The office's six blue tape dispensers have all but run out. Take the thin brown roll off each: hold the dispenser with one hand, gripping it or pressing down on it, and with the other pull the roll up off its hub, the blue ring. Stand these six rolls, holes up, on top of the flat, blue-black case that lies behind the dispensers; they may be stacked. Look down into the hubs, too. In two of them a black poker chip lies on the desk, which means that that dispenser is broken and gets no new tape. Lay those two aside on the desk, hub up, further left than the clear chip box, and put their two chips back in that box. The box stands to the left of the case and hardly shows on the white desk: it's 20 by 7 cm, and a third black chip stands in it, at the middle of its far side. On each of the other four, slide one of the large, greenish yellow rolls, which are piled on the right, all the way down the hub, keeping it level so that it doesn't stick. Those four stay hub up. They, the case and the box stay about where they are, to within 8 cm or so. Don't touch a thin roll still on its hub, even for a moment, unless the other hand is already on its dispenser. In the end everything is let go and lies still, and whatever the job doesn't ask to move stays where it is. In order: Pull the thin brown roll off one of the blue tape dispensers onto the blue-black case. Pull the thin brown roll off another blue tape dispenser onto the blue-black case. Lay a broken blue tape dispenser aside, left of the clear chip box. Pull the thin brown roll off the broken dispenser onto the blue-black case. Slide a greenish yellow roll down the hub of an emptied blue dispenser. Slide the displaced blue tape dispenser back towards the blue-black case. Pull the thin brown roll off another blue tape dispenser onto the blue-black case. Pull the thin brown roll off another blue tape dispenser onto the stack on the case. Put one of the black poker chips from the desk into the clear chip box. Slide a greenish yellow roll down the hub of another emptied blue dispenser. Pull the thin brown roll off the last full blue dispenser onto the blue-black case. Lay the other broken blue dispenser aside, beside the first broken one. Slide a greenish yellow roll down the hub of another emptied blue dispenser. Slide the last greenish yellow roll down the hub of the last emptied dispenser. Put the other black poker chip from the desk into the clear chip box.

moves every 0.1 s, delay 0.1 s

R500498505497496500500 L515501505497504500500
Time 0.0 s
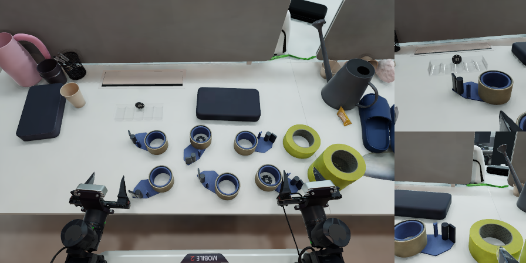C559 R568670317493501600600497507088 L428675314507508599600506493088

R500496511495492500500 L530502510494508500500
R498487519493485499492 L548497517492513500500
R496481525492479498492 L558490522493514500500
R495481529490475496490 L565490524492516500500
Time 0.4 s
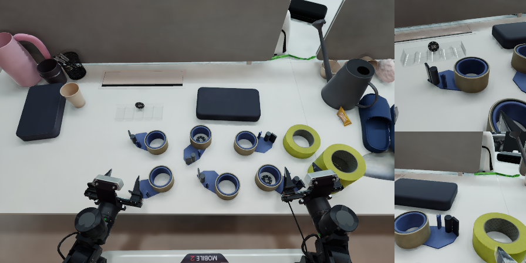C559 R570669323480515597598500521081 L445679319523524594597507475088

R495484531489473495493 L566491525491516500500
R496490531488473494490 L567494525490516501500
R497496530487473493493 L569496524489518502500
R497501529487473491491 L570499523489519504500
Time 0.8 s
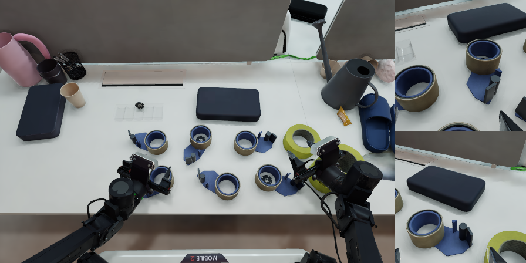C559 R569665336452532581586500551069 L470679329541539582589504454088

R497504528487473490494 L570501521488519505500
R497510525487473489490 L569503520488519507500
R496514523488473489493 L569503520489519508500
R496519520489473488490 L566504519489518509500
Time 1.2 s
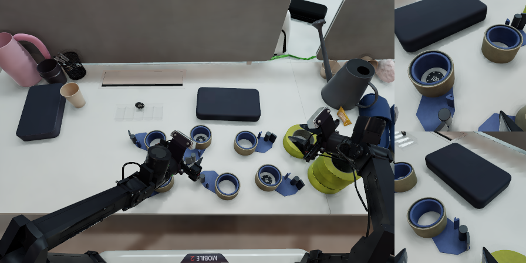C559 R570667349435551556565500576057 L496680339555554564575501434088

R496522518490473487493 L564505517490518509500
R498523515491475487492 L552505513491516508500
R498522512492477488495 L542504509493513508500
R499516507495483491495 L522502504496508505500
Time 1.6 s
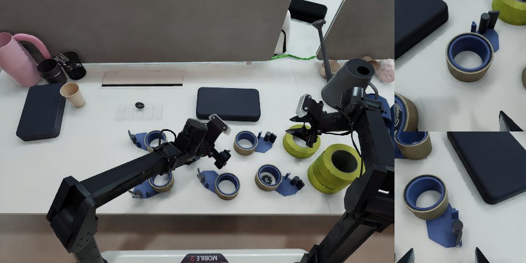C559 R569676357432567529538500592047 L517682346559566546561500421088

R499511503496487493500 L508499499499504502500
R499503499497493497500 L500498498
R498500496498497499500 L501496500
R498498495 L501496501
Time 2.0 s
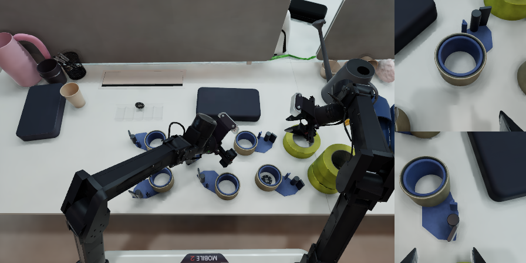C559 R569680359433572519528500596045 L519683346559568543559500419088

R498498497 L501496501
R498497497 L501496500
R498497497 L501497500
R499498497 L500497500
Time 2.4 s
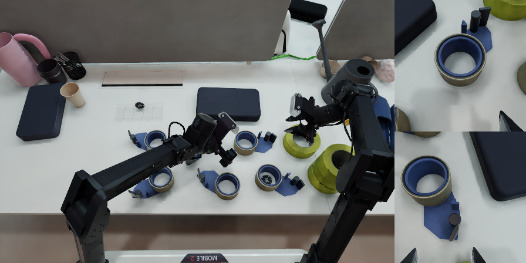C559 R569680359434572519528500596045 L519682346559568543559500419088

R499498498 L500497500
R499498499 L500498500
hold
hold
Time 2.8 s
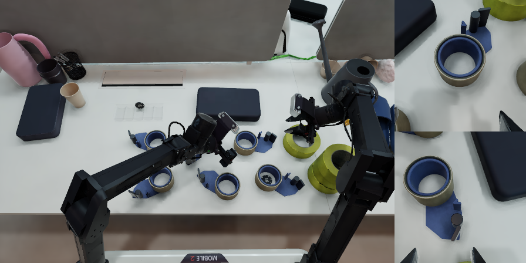C559 R569679358433572519528501596045 L519682346559568543559500419088

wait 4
R495511503
R491522506500499501500
R485537510
R482546513500499500500
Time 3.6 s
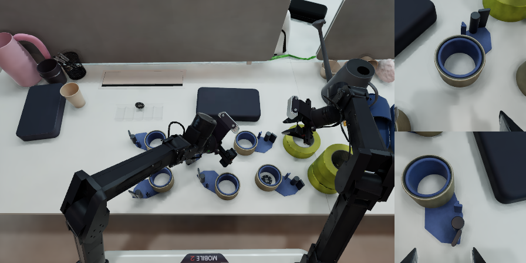C559 R566685359433572518526500597045 L519682346559568543559500419088

R484544512
R487535510
R490528507
R490526506
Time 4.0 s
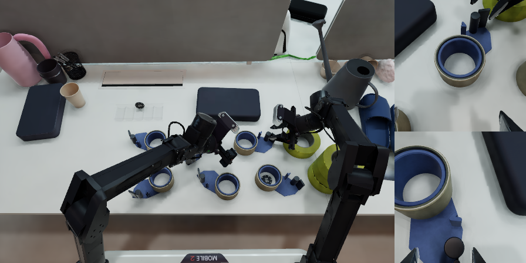C559 R559698361432571517525500597045 L519682346559568543559500419088

R495518504499501499464
R500510503499501499464
R503506501499501499477
R503506501499501499491
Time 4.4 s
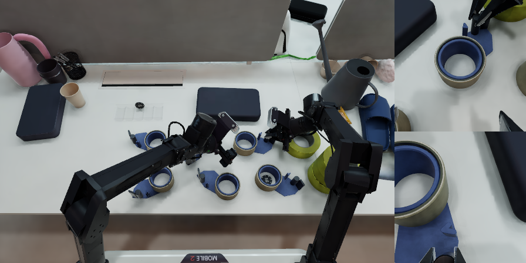C559 R557701362432571517525500597018 L519682346559568543559500419088

R503506501499501499491
R503506501499501499491
R503506501
R503505500
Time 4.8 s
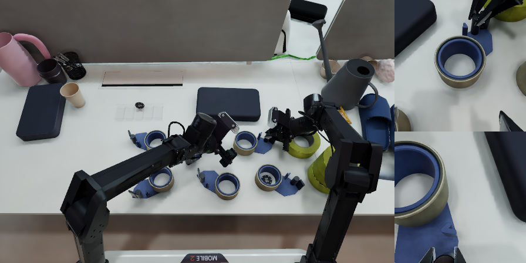C559 R557701362431571517525501597018 L519682346559568543559500419088

R503505500
R503505500
R502504500
R502504500
R502504500
R502504500
R502504500 L507509504
R502504500 L513517508
R502504500 L521530512
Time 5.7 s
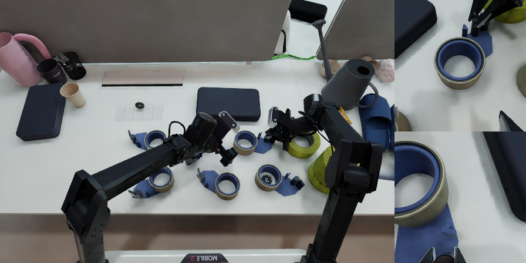C559 R557701362431570518526501597018 L521683348560567543558500419088

R502504500 L526538513
R502504500 L528540515
R502504500 L528539516
R502504500 L527531517
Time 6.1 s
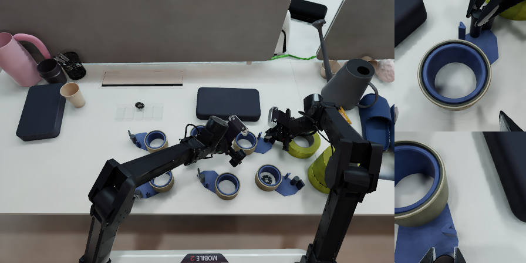C559 R557701363431570518526501597018 L531698353560568542557500418088

R502504500 L526525516
R502504500 L521515514
R502504500 L516510511
R502504499 L507507506
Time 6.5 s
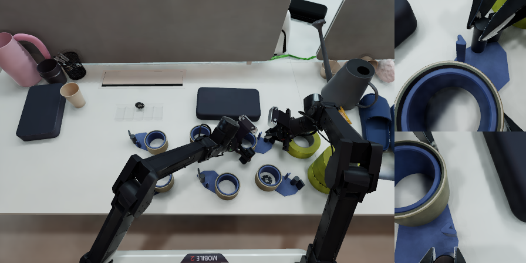C559 R557701363431570518526501597018 L540703359561567543557500418088

R502504499 L502506501
R502504499 L499506499499499501482
R502504499 L499506500499499501482
R502504499 L498507501499498501486
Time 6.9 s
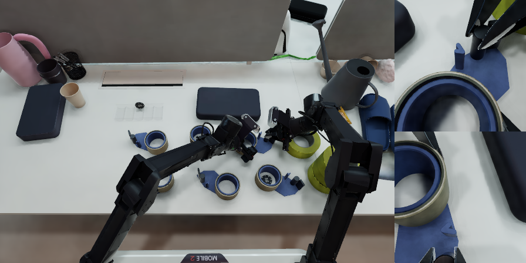C559 R557701363431570518526501597018 L540703359561567543557500418084

R502504499 L499506501499499501486
R502504499 L499506501499499501486
R502504499 L498495500
R502504498 L498484499
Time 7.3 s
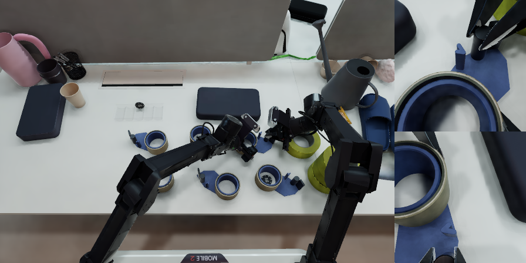C559 R557701363431570518526500597018 L540703359560567543558500419084

R502504498 L498470499
R502504498 L499458500
R502504498 L492451505501497499490
R503504498 L485453509501495499490
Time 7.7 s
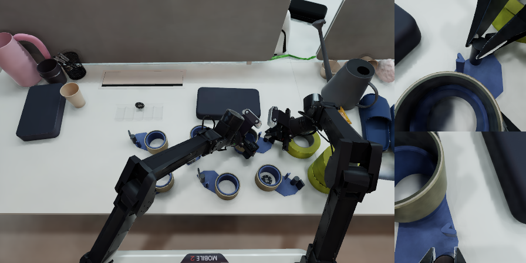C559 R557701363431570518526501597018 L540693359559569542559499419084

R503504498499500498526 L465470520501490500490
R503504498499500498526 L448484531501485500490
R499499499500500501518 L439493538501481500490
R495491501502500504500 L441493538502481499490
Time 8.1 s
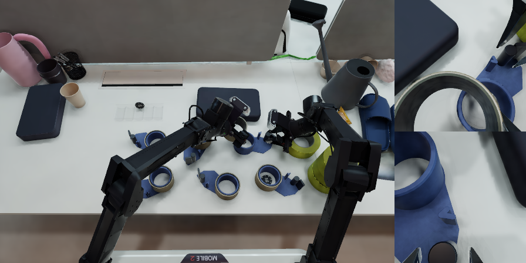C559 R559705362435574516527502596043 L522688368549571551572500431084

R498480500502499504500 L447490535503483497490
R503470499502499503500 L453489531503485497490
R504462489501503502500 L463489525502488498490
R501460479501507503500 L471490519502491498490
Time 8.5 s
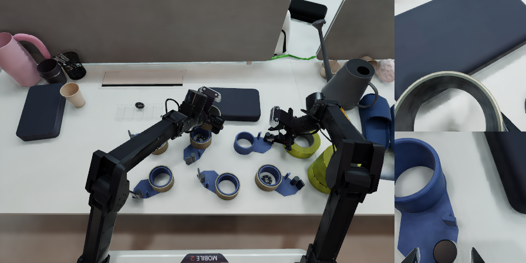C559 R560697361434573518527500596043 L502688380537570561585501447084

R486471460501514504511 L487490509502496498490
R474484448501521505511 L497490503502499498490
R467489445503524505514 L503490500502500498490
R468489449505526504508 L504490500502501498490
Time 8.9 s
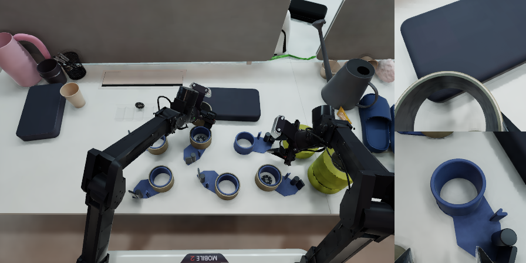C559 R552690340436570532546502589057 L498688382535570562587500451084

R470490450505527504512 L503490500503501498490
R471490449504527504509 L503490500503501498490
R472490448503528505513 L503491501
R473491448503529505508 L502495500
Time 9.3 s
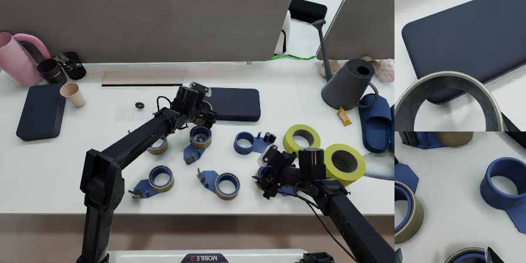C559 R540687317447566553569498572072 L499686382536568564587500451084

R475492450503529505511 L501498500
R479494451502529504508 L501498500
R487496461502527503508
R493496472503524503505
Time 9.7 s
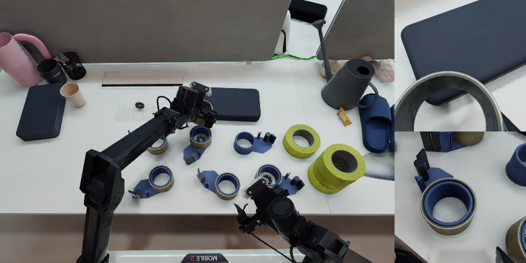C559 R528685296461564567585497552085 L499686382536568564587500451084

R499494489503517503500
R502493500502510504500
R503494504502506503500
R501494504502503502500
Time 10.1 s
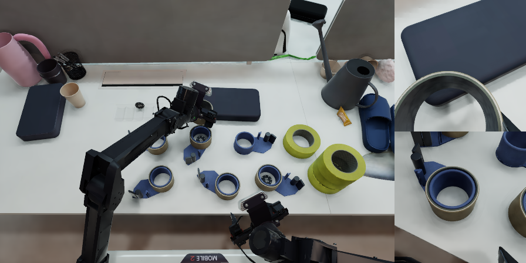C559 R528685293469562572591498541087 L499686382536568564587500450084

R500495504502503501500
R500495503
R500496502
R500497502
